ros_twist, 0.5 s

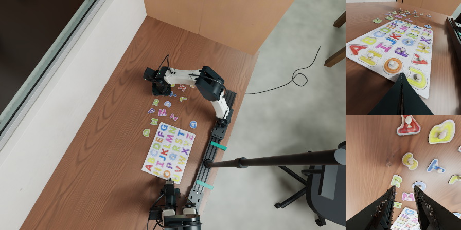R 403 -266 71, 12 0 -99, -90 -42 -11, 37. L 155 165 19, 34 -81 -47, -89 -44 13, 0. Camera 166 119 1115, 11 -27 -96, -92 -39 0

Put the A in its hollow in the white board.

right_twist: {linear: {x: 0.068, y: -0.118, z: -0.021}, angular: {x: 0.00, y: 0.03, z: -0.19}}
right_gripper: {position: 0.037}
left_twist: {linear: {x: 0.000, y: 0.001, z: 0.000}, angular: {x: 0.00, y: 0.00, z: 0.00}}
left_gripper: {position: 0.000}
